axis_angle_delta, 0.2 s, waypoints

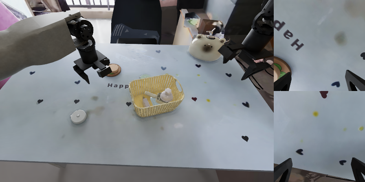R 527 -294 162, 0 0 -100, 96 28 0, 89. L 567 234 83, 0 0 -100, -70 71 0, 80. Base. Head 0 51. Camera 159 62 492, 63 0 -78, 0 -100 0

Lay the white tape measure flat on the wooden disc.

right rotation: 0.65 -0.17 -0.74 0.1
left position: -2.7 1.1 0.1; gripper: 8.1
base: 0.0 0.0 0.0
